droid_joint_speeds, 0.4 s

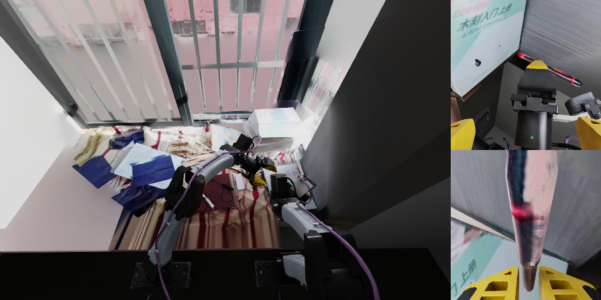R joints 3 76 28 -4 56 40, 274 -352 109, 39 -81 -44, -87 -48 10, 10. L joints -37 134 112 -37 62 -58, 337 -204 146, -34 -85 -40, 24 -49 84, 74. Camera -54 -26 821, 63 1 -78, -1 -100 -2

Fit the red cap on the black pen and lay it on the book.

[-0.03, 0.26, 0.77, -1.03, -0.31, 0.82, 0.96, 0.06, -0.44, -0.59, -0.03, -0.53, 0.03, 0.59]
